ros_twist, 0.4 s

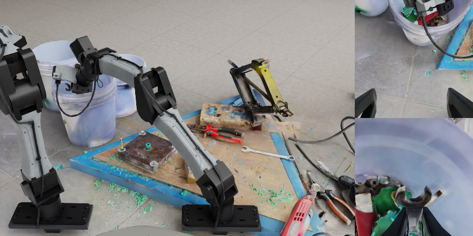R 460 253 139, 47 54 -70, 82 2 57, 16. L 261 359 292, 50 -24 -83, -42 -91 1, 73. Camera -747 -125 835, 83 1 -56, 2 -100 0

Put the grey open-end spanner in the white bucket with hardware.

right_twist: {linear: {x: 0.010, y: -0.005, z: 0.001}, angular: {x: 0.01, y: 0.01, z: -0.01}}
right_gripper: {position: 0.001}
left_twist: {linear: {x: 0.000, y: 0.000, z: 0.000}, angular: {x: 0.00, y: 0.00, z: 0.00}}
left_gripper: {position: 0.074}
